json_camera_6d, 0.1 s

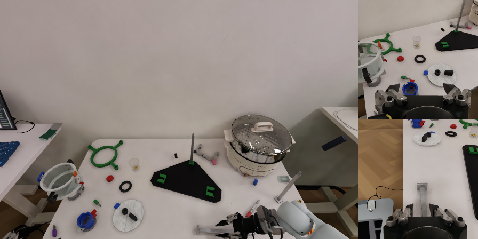R 156 452 685, -73 48 49, 10 -64 76, 34. L -409 356 531, 32 4 95, 91 26 -32, 90. Camera 833, -1 -76 -65
{"right": {"position": [0.156, 0.452, 0.685], "rotation": [-0.678, -0.606, -0.417, 0.101, -0.638, 0.763], "gripper": 0.034}, "left": {"position": [-0.409, 0.356, 0.531], "rotation": [0.259, -0.965, -0.042, 0.913, 0.259, -0.316], "gripper": 0.090}}

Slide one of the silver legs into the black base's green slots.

{"right": {"position": [0.149, 0.451, 0.690], "rotation": [-0.679, -0.595, -0.430, 0.076, -0.640, 0.765], "gripper": 0.034}, "left": {"position": [-0.409, 0.356, 0.531], "rotation": [0.259, -0.965, -0.041, 0.914, 0.258, -0.314], "gripper": 0.090}}
